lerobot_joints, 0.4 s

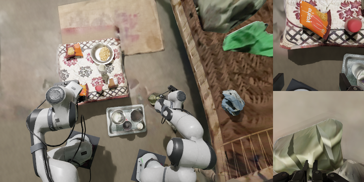R joints 1 27 0 -134 1 160 16, 510 -266 90, 0 0 -100, -30 -96 0, 9. L joints 31 -50 -15 -157 -12 107 -5, 287 345 401, -1 0 -100, 48 -88 0, 88. Camera 289 115 1386, 17 -10 -98, 28 -95 15
{"right_j1.pos": 1.1, "right_j2.pos": 26.6, "right_j3.pos": -0.1, "right_j4.pos": -133.5, "right_j5.pos": 1.3, "right_j6.pos": 159.8, "right_j7.pos": 16.2, "right_grip.pos": 11, "left_j1.pos": 30.7, "left_j2.pos": -49.8, "left_j3.pos": -15.0, "left_j4.pos": -157.0, "left_j5.pos": -11.8, "left_j6.pos": 107.3, "left_j7.pos": -4.8, "left_grip.pos": 100}

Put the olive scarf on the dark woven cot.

{"right_j1.pos": 1.3, "right_j2.pos": 12.3, "right_j3.pos": -0.1, "right_j4.pos": -136.9, "right_j5.pos": 1.1, "right_j6.pos": 149.3, "right_j7.pos": 16.4, "right_grip.pos": 0, "left_j1.pos": 30.7, "left_j2.pos": -49.8, "left_j3.pos": -15.0, "left_j4.pos": -157.0, "left_j5.pos": -11.8, "left_j6.pos": 107.3, "left_j7.pos": -4.8, "left_grip.pos": 100}
